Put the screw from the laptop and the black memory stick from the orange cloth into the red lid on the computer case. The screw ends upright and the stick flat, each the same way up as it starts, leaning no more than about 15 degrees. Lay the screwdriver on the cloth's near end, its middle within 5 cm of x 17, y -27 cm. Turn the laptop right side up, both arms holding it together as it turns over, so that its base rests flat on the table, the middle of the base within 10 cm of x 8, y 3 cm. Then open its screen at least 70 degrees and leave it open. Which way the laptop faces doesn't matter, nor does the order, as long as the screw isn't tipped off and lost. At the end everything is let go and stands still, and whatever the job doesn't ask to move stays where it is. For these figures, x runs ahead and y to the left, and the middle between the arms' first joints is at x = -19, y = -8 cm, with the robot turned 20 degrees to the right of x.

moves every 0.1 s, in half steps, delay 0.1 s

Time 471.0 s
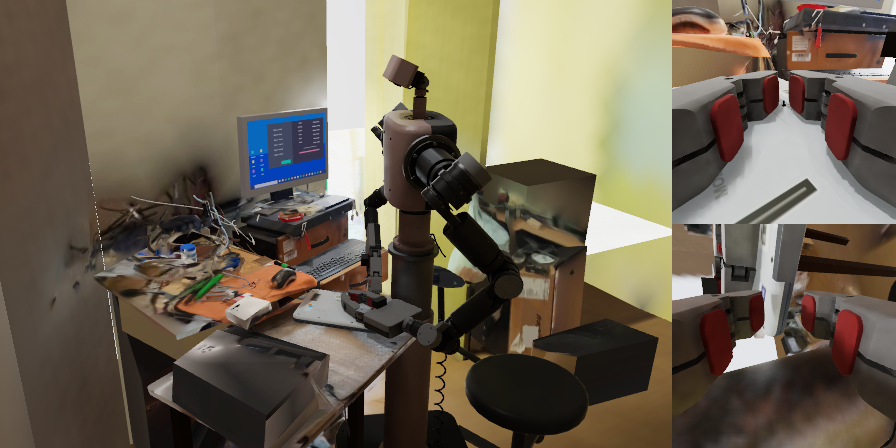C520 R535721692500547412500588547044e574663828 L511715678435505576576500565019e610661591

hold
hold
hold
hold
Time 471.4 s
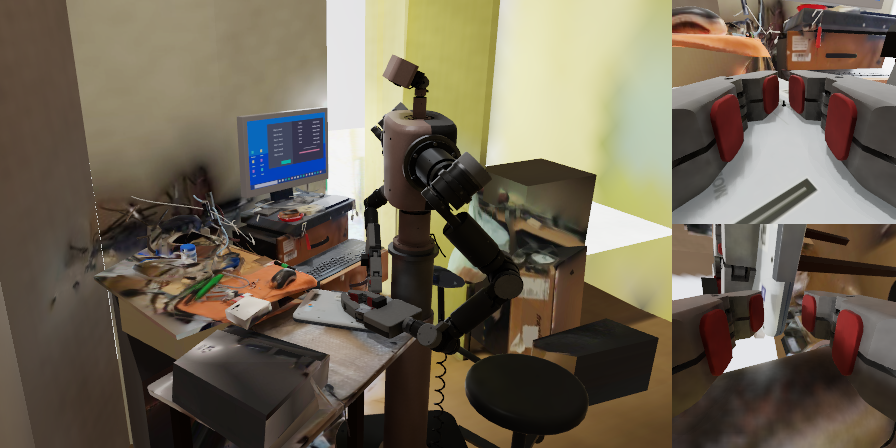C520 R535721692500547412500588547045e574663828 L511715678435505576576500565019e610661591

hold
hold
hold
hold
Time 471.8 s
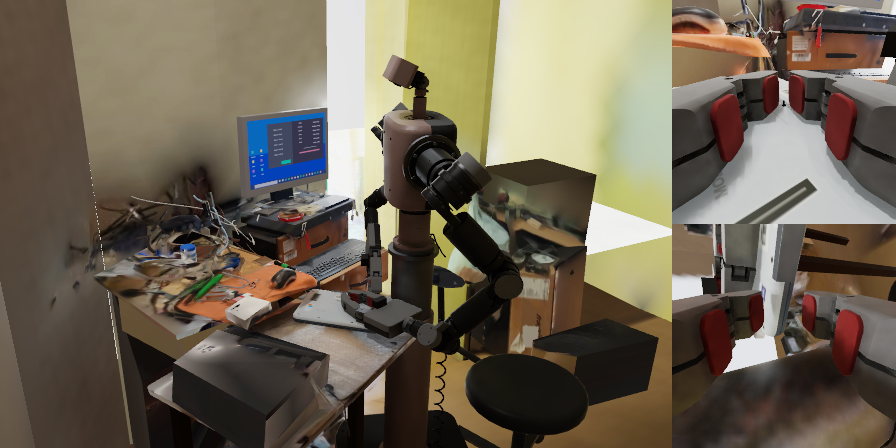C520 R535721692500547412500588547046e574663828 L511715678435505576576500565019e610661591

hold
L500502500500500500492
L500500500500500500492
L500500500500500500505
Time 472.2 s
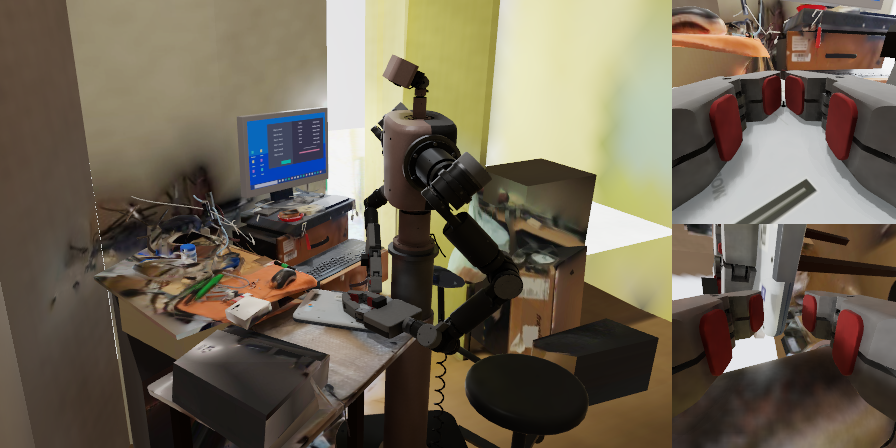C520 R535721692500547412500588547046e574663828 L511715678435505576576500565011e610661591

hold
hold
hold
hold
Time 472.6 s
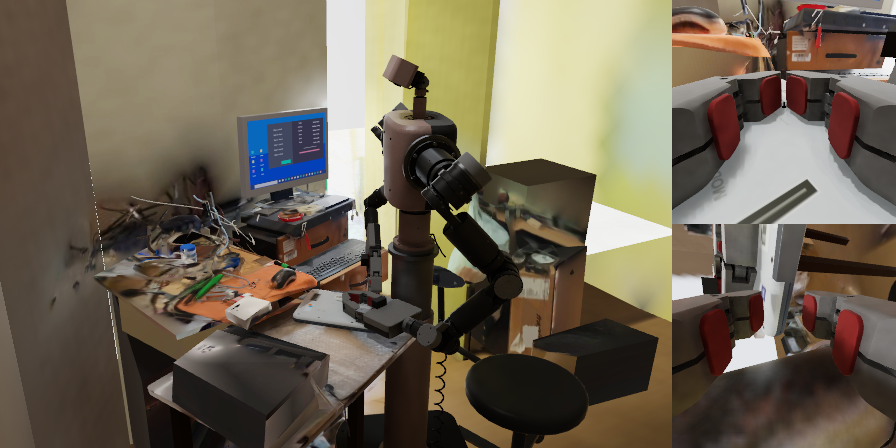C520 R535721692500547412500588547047e574663828 L511715678435505576576500565010e610661591

hold
hold
hold
hold
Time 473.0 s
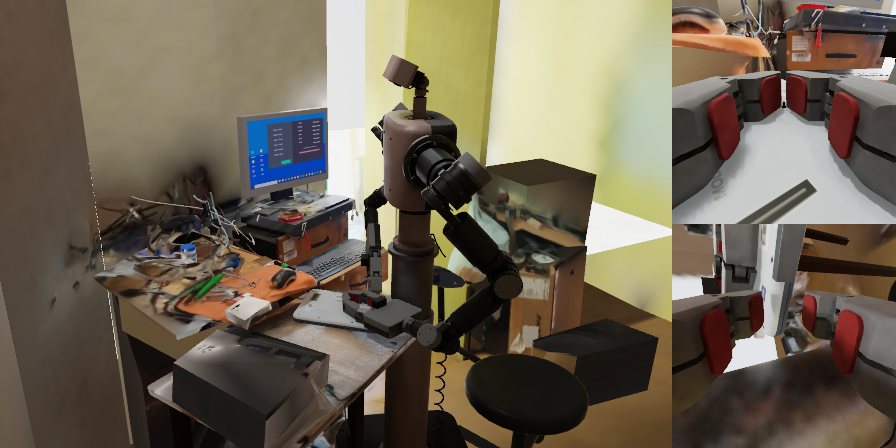C520 R535721692500547412500588547046e574663828 L511715678435505576576500565010e610661591

hold
hold
hold
hold
